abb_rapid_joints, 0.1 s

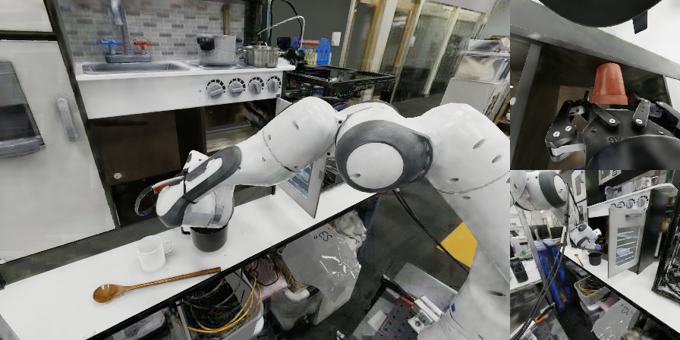R joints 28 49 1 -90 45 199 -36, 800 298 65, 81 17 -56, -21 98 0, 87. Camera 100 539 540, 65 -59 -49, -66 -75 4
MoveAbsJ [27.5,49.0,1.4,-90.3,44.6,199.3,-35.9], vmax, fine, tool0;
g_MoveTo 87.4;

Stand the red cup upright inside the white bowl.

MoveAbsJ [27.8,49.6,0.8,-89.2,44.6,198.0,-36.1], vmax, fine, tool0;
g_MoveTo 88.0;
